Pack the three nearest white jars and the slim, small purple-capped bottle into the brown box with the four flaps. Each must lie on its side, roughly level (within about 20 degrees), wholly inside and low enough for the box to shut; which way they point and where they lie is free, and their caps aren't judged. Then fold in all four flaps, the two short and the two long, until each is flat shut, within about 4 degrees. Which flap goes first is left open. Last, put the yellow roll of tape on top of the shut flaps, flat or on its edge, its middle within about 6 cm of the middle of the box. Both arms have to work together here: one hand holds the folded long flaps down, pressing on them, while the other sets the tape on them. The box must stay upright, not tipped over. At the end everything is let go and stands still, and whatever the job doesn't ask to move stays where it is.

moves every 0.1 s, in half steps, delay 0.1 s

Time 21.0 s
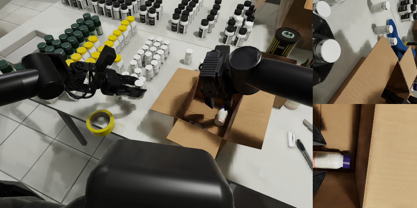C554 R560659363533594513589474463043e595578294 L490650378578557525529502404038e381590305

R517428524521458515500 L592376494512542522500
R547450527521458515500 L611414491512544522500
R551458530521456517500 L627450487512544522500
R560462530519456518500 L637492478508544523500
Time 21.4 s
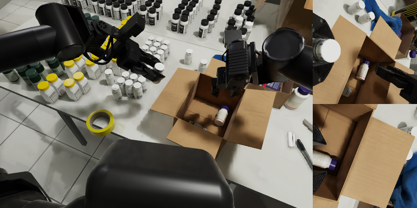C554 R563646368515593534599487491043e605573284 L509631376574568505498511401038e398577317

R558460530519456518500 L645506478508544523500
R558462532521458517500 L649514475506544523500
R558470530521458517500 L648516473506544523500
R552484525517462518500 L615514480507534517500
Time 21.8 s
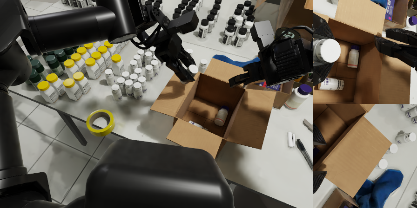C554 R575639375490587548597498523043e613576274 L536631372560579488465512407038e427570328

R535494514509474512500 L559512488502516508500
R538502517511474511500e519530476 L538510494502510506500
R525500516510478508500e514524482 L522506498502506506500
R539510514511474511500 L515506494
